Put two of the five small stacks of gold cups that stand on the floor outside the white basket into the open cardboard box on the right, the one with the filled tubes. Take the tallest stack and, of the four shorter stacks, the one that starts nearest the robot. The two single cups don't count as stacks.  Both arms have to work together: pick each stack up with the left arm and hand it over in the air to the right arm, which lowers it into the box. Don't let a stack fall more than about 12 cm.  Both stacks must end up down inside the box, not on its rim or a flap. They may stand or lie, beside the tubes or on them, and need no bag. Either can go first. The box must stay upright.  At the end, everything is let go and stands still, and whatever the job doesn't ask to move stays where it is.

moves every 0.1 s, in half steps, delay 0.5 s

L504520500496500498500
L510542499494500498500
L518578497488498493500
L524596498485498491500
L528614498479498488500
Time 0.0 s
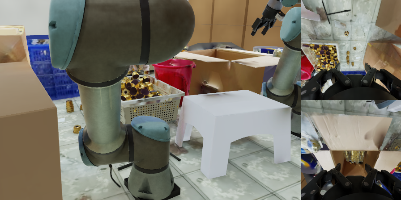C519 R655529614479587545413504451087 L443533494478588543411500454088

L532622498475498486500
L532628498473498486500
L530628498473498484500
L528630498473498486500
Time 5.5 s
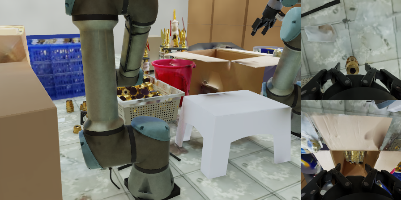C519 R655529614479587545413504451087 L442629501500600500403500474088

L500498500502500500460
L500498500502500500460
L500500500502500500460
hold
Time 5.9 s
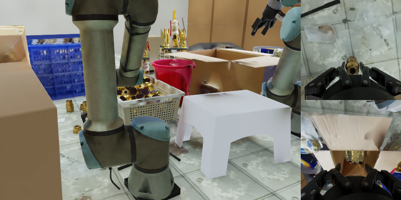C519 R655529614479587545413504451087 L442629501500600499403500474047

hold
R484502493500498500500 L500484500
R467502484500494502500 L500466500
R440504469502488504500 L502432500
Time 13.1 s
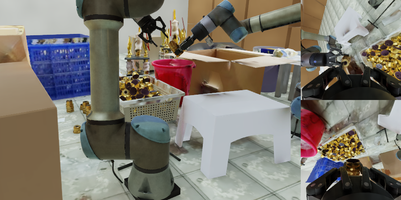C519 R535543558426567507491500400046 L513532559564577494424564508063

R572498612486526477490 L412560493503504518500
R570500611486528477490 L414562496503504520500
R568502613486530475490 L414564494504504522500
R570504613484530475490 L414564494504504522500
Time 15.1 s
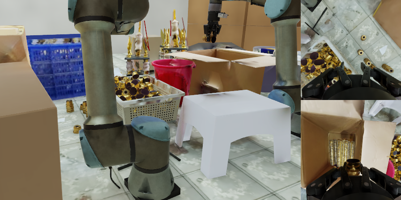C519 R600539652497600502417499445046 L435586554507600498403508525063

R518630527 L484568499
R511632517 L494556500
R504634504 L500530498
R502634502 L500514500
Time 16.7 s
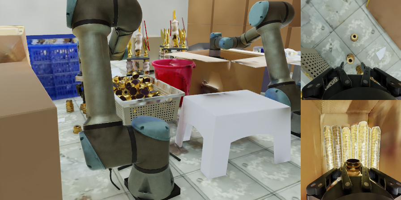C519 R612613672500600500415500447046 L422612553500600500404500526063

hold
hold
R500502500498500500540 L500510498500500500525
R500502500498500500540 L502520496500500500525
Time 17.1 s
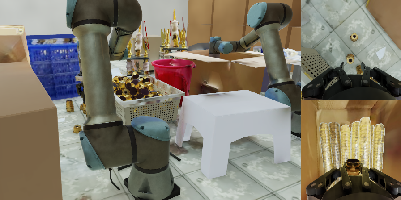C519 R612618672500600500415500447046 L422612553500600500404500526063

R500500500500500500540 L504534494498500500523
R500500500500500500533 L507542492498500500511
R500480500500500500520 L506548494
R500460500500500500508 L506548494
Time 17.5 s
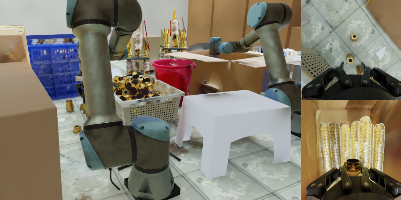C519 R612618672500600500415500447046 L422612554500600500404500526065

R500426500 L504548496
R500406502 L504548496
R500384502 L502546498
R500378502 L502542498
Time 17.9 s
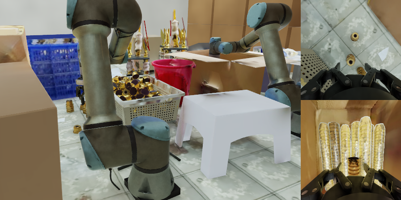C519 R612618672500600499415500447087 L423618553500600500403500526088

R500374500 L502534498
R500376500 L502528496
R500376500 L502516498
R500374500 L502508498
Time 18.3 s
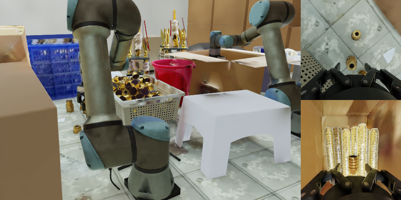C519 R612603672500600500415500447087 L423627553500600500404500526088

R500374500
R500374500
R500384500
R500392500
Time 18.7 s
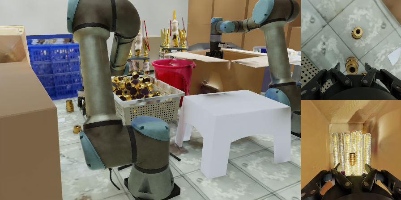C519 R612581672500600500415500447087 L423631552500600500404500526088

R500418500
R500436500
R500466500
R500486500
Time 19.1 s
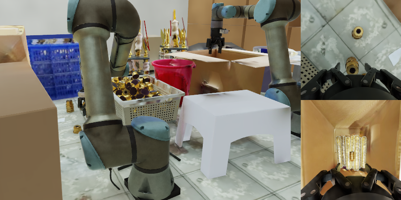C519 R612558672500600500415500447087 L423632552500600500403500526088

hold
hold
L500498500500500500460
L500498500500500500460
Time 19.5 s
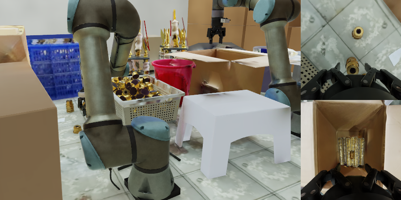C519 R612545672500600500415500447087 L424632552500600500403500526088

L500498500500500500460
L500498500500500500460
L500498500500500500460
L500498502502500500460
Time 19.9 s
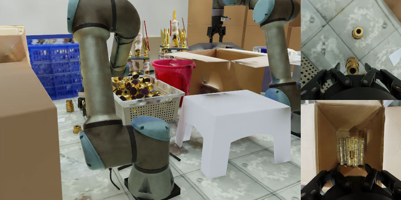C519 R612545672500600500415500447087 L424632552500600500403500526087

L498498502502500500460
L500498502502500500460
hold
hold
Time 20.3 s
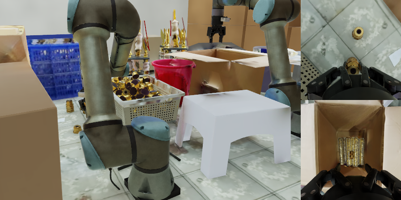C519 R612545672500600500415500447087 L424632552500600499404500526046

R491498485500498502500 L500480500
R482498471502496504500 L500464500
R466494443505490508500 L500432500
R455490428507488511500 L500412504
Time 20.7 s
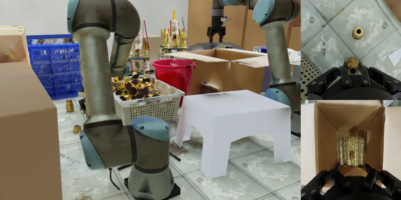C519 R612545672500600500415500447087 L424632552500600500404500526046

R446488412509484515500 L504386504
R443488409509482515500 L508374503
R441488403511480517500 L518366503
R441486405511480517500 L526366504
R441488403513478517500 L538370505498498496490
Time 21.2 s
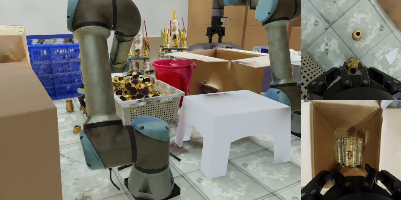C519 R607545664496600502418498443087 L424622552500600500404500526046

R441488405513478517500 L546372505499498490490
R441488403513476519500 L558378506497496484490
R441488405510478521500 L568382505497496482490
R441488403512476521500 L582392506497494480490
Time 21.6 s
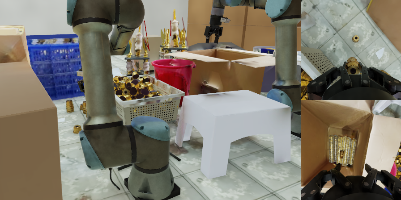C519 R597544647486599507425493434087 L426600552500600500403500526046

R441490403513476519500 L590398507498494478490
R441488403515476519500 L602412508498494476490
R441488405513476519500 L608420508496494476490
R441488403512476521500 L618432507496494474490
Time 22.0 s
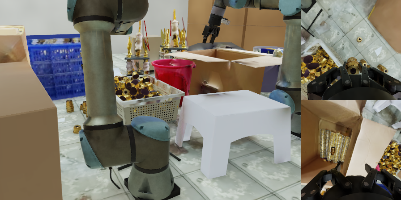C519 R587542631473596511436491424087 L436578553508600498403509524046

R443488404513476519500 L620438507496494474490
R443488404513476519500 L626450507496494474490
R441488403513476519500 L628454509496494474490
R441490403513476519500 L632464510496494474490
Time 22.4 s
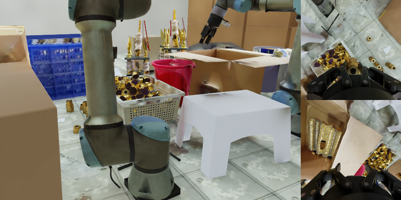C519 R576541614460591514449490415087 L454562554523597496405523520046

R441490403513478519500 L632468508496494474490
R443490404511478519500 L634476506496494476490
R443488404511480519500 L632478508496494476490
R443488402511480517500 L634480508498496478490
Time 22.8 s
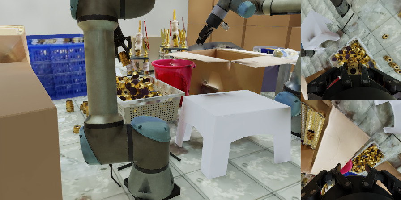C519 R566539597447584513463491408087 L476552555539592494409539516046

R443488402511482515500 L632480508498496478490
R447490410509484513500 L624482505497496480490
R452492418507486513500 L614482506497496482490
R461496435505488510500 L590486505497498488490
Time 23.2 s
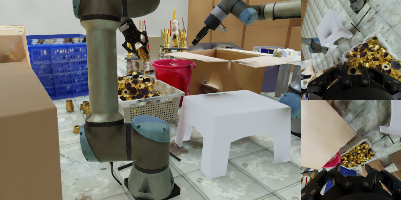C519 R554537578435575511478495403087 L503547557554584494417555510046

R470496448503490508500 L574488505499498490490
R482498471502496504500 L538494503
R493498487 L518498501
hold
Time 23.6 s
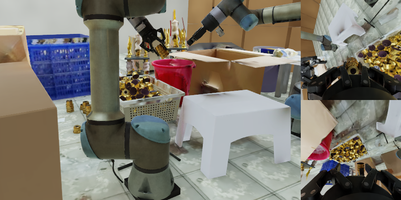C519 R545536564429570508487499401087 L522544558564577494423564508046

hold
hold
hold
R488510499
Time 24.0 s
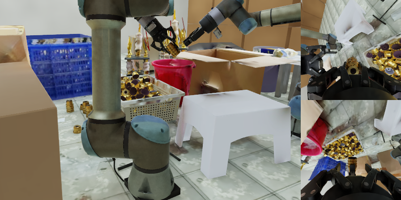C519 R541535557426567507491500400087 L531543558567574494426567507046

R476520500
R462532503
R456534505
R456534505
R460532503
R468526502
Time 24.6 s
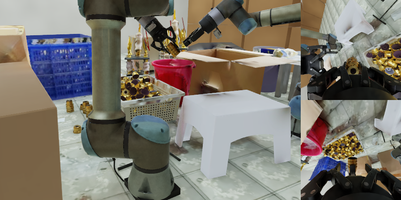C519 R540537557426567507491500400087 L531543558567574494426567507046

R474520502
R484508501
R494502502
R498496500
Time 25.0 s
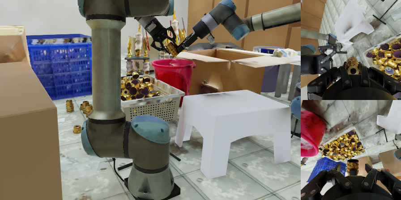C519 R532544558426567506491500400087 L531543558567574494426567507046

hold
hold
R500498500500500500460
R500498500500500500460
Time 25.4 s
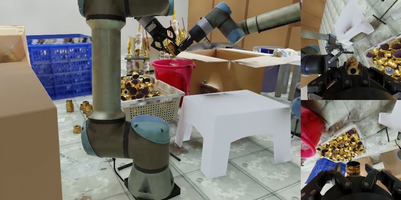C519 R529546558426567506491500400087 L531543558567574494426567507046

R500498500500500500460
R500496500502500500460
R500496500502500500460
R500496500502500500460
R500496500500500500460
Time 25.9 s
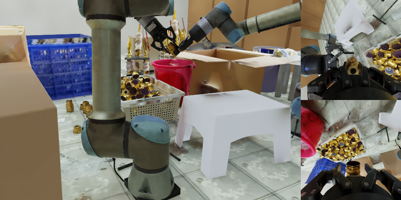C519 R529546558426567506491499400068 L531543558567574494426567507046

R500496500500500500460
hold
hold
hold
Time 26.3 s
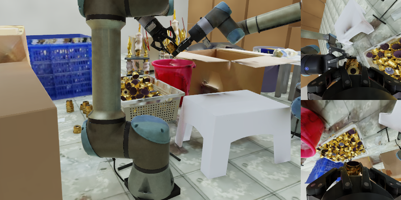C519 R529546558426567507491500400046 L531543558567574494426567507046

L498500500500500502518
L498500500500500502518
L498500500500500502518
L500498502500500500512
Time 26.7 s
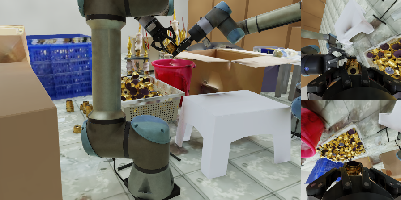C519 R529546558426567507491500400046 L531543558567574494426567507046

L486484503
L474468504
L449446506
L437432505
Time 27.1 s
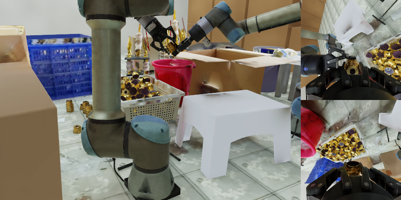C519 R529546558426567507491500400046 L531543558566575494426567507064

R516486499 L418422494
R532472498 L411424481
R565458511496506494490 L415444460
R584458524491512487490 L424464446
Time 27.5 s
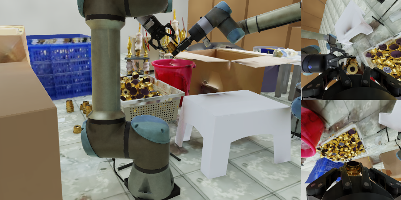C519 R529546558426567507491500400046 L527538558566575494426567507064

R600462554488520479490 L444486440
R603470572486522477490 L456492447
R604484588484526473490 L478500470
R601492592482528473490 L491500487
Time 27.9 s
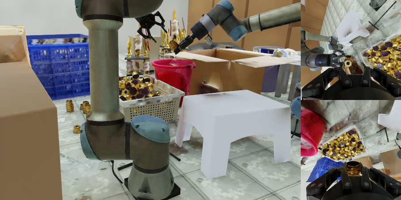C519 R534542558427568507490500400046 L512524555567574494426567507064

R593498597482530471490
R591502599482530471490
R587506597480530468490
R587508595480530468490
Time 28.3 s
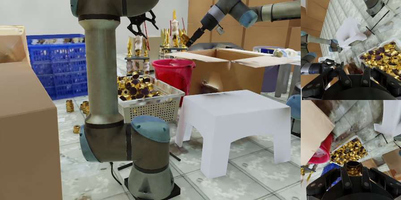C519 R555536572440579510474493404046 L504522546567574494426567507064

R585508595480530468490
R585508595480530470490
R585508595480530470490
R587508597480530470490
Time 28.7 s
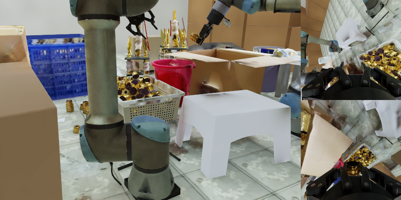C519 R569536587455589510457489410046 L504522546567574494426567507064

R589508599482530469490
R591508601480530468490
R591508599482528471490
R591508601482528473490
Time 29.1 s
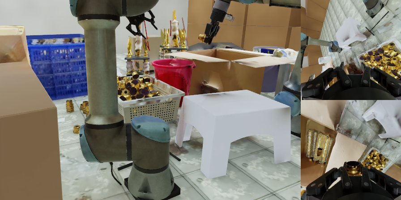C519 R585536604475597505439489421046 L504522546566574494426567507064

R589520599484524475490
R589532599484524477490
R582558590491514485490
R574576584496508494490
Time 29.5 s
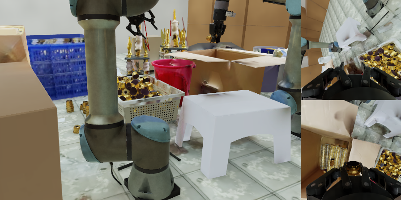C519 R601537622494600497424494435046 L504522546566574494426567507064

R555602564
R544618549
R526632526
R517638515
